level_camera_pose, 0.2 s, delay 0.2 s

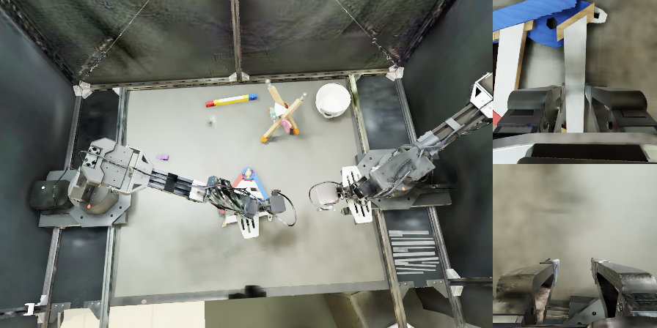R 265 896 204, -17 99 -3, -14 0 99, 33. L -10 1001 190, 7 100 6, 20 4 -98, 19. Camera 1022, -1 94 34, 100 1 0
R566724301483599497486500599033 L498750298507600506520504402019

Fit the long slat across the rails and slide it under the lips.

R566724301483599497486500599034 L500743298508600502510502400000
